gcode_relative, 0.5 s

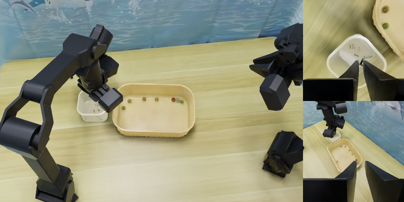R 120 -186 374, 55 57 -61, 72 -69 1, 13. L 267 183 91, 4 4 -100, -79 -61 -6, 5. Camera -226 89 935, 47 -7 -88, -16 -99 -1

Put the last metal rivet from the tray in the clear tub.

T1 G91 G1 X0.0 Y0.0 Z0.0 A0.0 B0.0 C0.0 S14.2
T2 G91 G1 X1.0 Y7.7 Z-27.4 A-0.9 B1.2 C0.3 S0.7
